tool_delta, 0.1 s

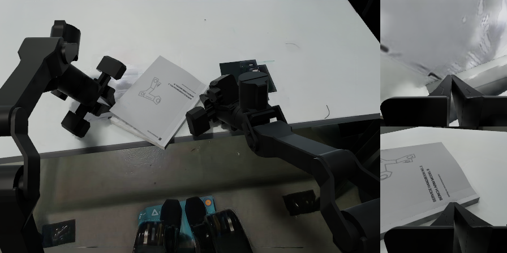R 43 602 517, -57 40 72, 79 2 61, 0. L -175 600 480, 39 89 24, 50 -42 76, 0. Camera 622, 1 81 58, 100 -2 0

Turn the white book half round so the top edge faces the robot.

R500504510502499499500 L490492500500499489500
